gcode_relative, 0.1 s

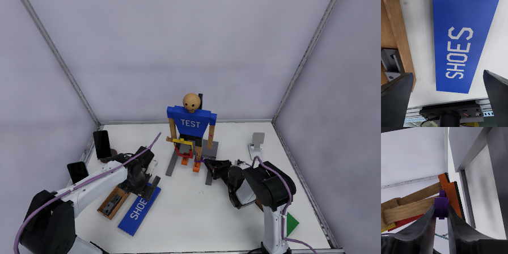R 411 -111 75, 90 40 -17, -20 4 -98, 15. L 247 205 83, 17 4 -99, -38 -92 -10, 90. Camera -79 -18 836, 69 -1 -72, -2 -100 0

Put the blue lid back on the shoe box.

T1 G91 G1 X0.0 Y0.0 Z0.0 A0.0 B0.0 C0.0 S0.0
T2 G91 G1 X-1.0 Y2.5 Z-0.5 A0.3 B0.7 C-0.1 S90.2
